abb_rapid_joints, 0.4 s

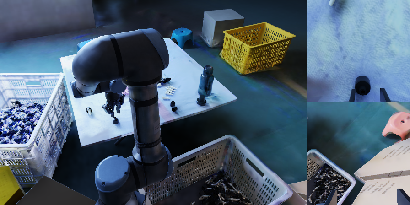R joints -71 -53 -113 -77 82 15, 374 -363 420, 48 1 -88, 1 -100 0, 88. L joints -40 -99 -123 -48 90 -29, 396 571 57, 0 0 -100, 98 -20 0, 39. Camera -369 -29 901, 70 34 -63, 44 -90 0
T_ROB_R: MoveAbsJ [-71.5,-53.4,-112.5,-76.9,81.7,15.5], vmax, fine, tool0;
T_ROB_R: g_MoveTo 87.5;
T_ROB_L: MoveAbsJ [-39.9,-99.5,-123.1,-47.6,89.9,-28.6], vmax, fine, tool0;
T_ROB_L: g_MoveTo 38.7;

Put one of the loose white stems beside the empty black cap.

T_ROB_L: MoveAbsJ [-52.8,-110.7,-106.0,-53.5,89.9,-51.1], vmax, fine, tool0;
T_ROB_L: g_MoveTo 39.1;
